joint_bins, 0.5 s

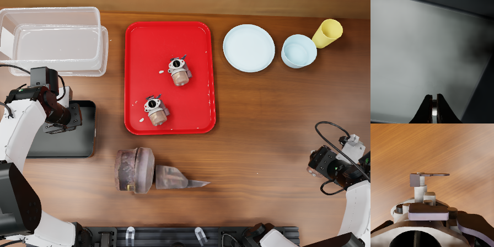R joints -49 86 50 -36 -11 -16, 226 -462 83, 33 -10 -94, -52 -85 -9, 66. L joints 10 109 73 -54 0 -5, 335 300 54, 0 -1 -100, 23 -97 1, 6. Camera 155 -10 877, 22 -4 -97, 0 -100 5

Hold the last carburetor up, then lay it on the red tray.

149 90 116 123 88 132 71 115 105 138 117 139 146 0
